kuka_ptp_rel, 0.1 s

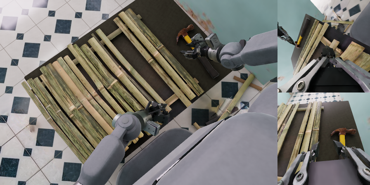R joints -23 9 -70 95 84 13 11, 388 -439 82, 64 10 -76, 14 -99 -1, 50. L joints 36 -68 52 -93 41 -4 34, 230 -189 71, -2 -71 -70, -49 62 -61, 2. Camera 140 43 1157, 19 -15 -97, -62 -78 0

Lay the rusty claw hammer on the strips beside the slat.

R: PTP_REL {A1 -0.19, A2 0.12, A3 0.28, A4 -0.78, A5 2.64, A6 0.77, A7 1.20}
R: GRIP(50.3)
L: PTP_REL {A1 0.94, A2 -1.04, A3 -0.91, A4 0.56, A5 -2.09, A6 2.21, A7 1.07}
L: GRIP(0.0)
